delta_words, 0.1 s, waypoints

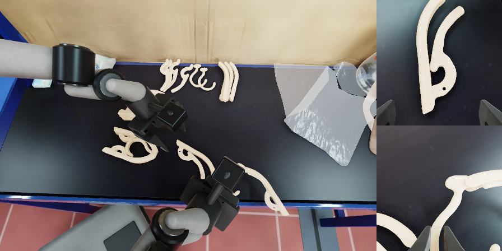R 61 504 96, 44 63 64, 81 2 -58, 9. L -50 493 192, 49 79 -38, -61 0 -80, 60. Camera 550, -3 91 41, 100 3 0

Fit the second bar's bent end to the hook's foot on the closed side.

R right 0 tipaway 0 close 9 L right 8 down 4 near 7 tipaway 0 open 1
